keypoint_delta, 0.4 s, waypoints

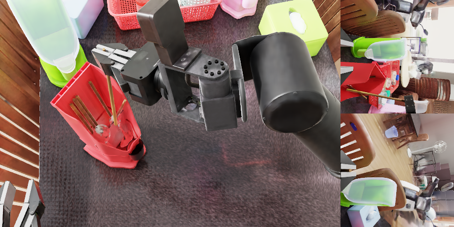R -105 511 319, -80 34 50, 57 15 81, 4. L -227 573 116, -3 26 97, 100 -5 4, 30. Camera 888, 0 92 40, 100 0 0

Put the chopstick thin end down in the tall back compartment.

R581476549500458520494472506 L512501511519466503523513502
